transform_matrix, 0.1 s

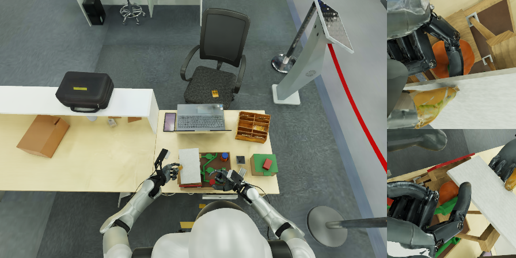R 320 -49 236, -22 98 0, 97 22 -2, 41, tips 26 104 128, 18 152 137, 2 107 74, -20 110 78, -39 109 74. L 417 106 213, 10 -99 -8, -49 -12 86, 5, tips 56 -120 108, 54 -133 125, 28 -105 68, 7 -114 72, -12 -119 68. Camera 79 48 1291, 46 -1 -89, -4 -100 -1
right matrix: 0.025 0.975 -0.222 0.320 0.003 0.222 0.975 -0.049 1.000 -0.025 0.003 0.236; gripper: 0.041; thumb: 0.026 0.104 0.128; index: 0.018 0.152 0.137; middle: 0.002 0.107 0.074; ring: -0.020 0.110 0.078; little: -0.039 0.109 0.074
left matrix: 0.864 -0.493 0.102 0.417 0.048 -0.120 -0.992 0.106 0.501 0.862 -0.080 0.213; gripper: 0.005; thumb: 0.056 -0.120 0.108; index: 0.054 -0.133 0.125; middle: 0.028 -0.105 0.068; ring: 0.007 -0.114 0.072; little: -0.012 -0.119 0.068

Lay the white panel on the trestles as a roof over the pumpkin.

right matrix: 0.025 0.975 -0.220 0.320 0.004 0.220 0.975 -0.049 1.000 -0.025 0.002 0.236; gripper: 0.045; thumb: 0.026 0.105 0.128; index: 0.018 0.151 0.137
left matrix: 0.867 -0.491 0.083 0.420 0.023 -0.128 -0.992 0.107 0.498 0.862 -0.100 0.210; gripper: 0.000; thumb: 0.056 -0.120 0.109; index: 0.054 -0.132 0.125
